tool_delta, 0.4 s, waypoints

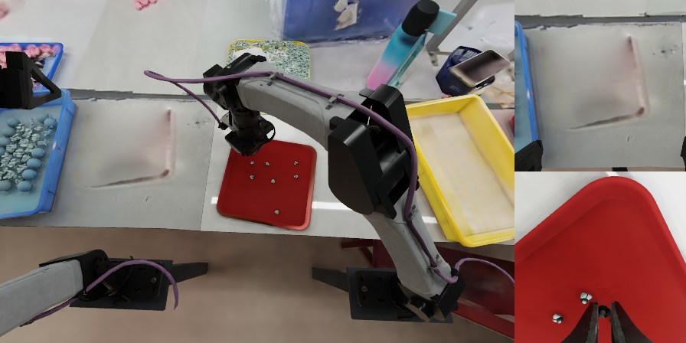R -20 537 266, 6 100 -6, 71 0 70, 8. L -358 262 232, -1 88 47, 100 2 -3, 90. Camera 577, -1 93 36, 100 1 0

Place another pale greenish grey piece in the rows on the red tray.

R452529483500510508494 L500500500
